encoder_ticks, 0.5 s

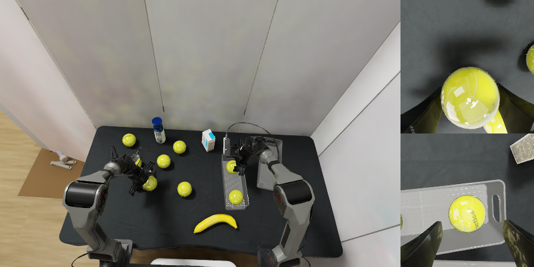R joints 16 112 -81 8 52 -79, 399 -167 98, 14 19 -97, 99 0 14, 74. L joints -4 103 -49 -28 41 -41, 294 223 51, 3 -32 -95, 85 -48 19, 64. Camera -91 0 1060, 55 0 -83, 4 -100 2
2225,3325,1121,2142,2644,1152,74,2007,3219,1485,1731,2510,1583,64

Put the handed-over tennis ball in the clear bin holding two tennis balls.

2149,3312,1094,2382,2760,1071,74,2008,3106,1518,1537,2553,1772,49
